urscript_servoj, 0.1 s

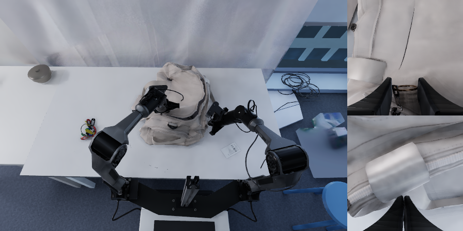R joints 15 88 -51 36 42 -68, 298 -130 108, 25 45 -86, 86 -52 -2, 0. L joints -33 95 -78 6 58 -35, 344 106 164, 34 -6 -94, 0 -100 7, 27. Camera -148 43 945, 51 1 -86, 1 -100 -1
servoj([0.2630, 1.5418, -0.8879, 0.6322, 0.7334, -1.1903]) # right
rq_move(255) # right
servoj([-0.5767, 1.6514, -1.3635, 0.0999, 1.0046, -0.6064]) # left
rq_move(184) # left

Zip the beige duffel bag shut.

servoj([-0.6419, 1.5928, -1.3390, 0.0532, 0.9598, -0.4463]) # left
rq_move(255) # left
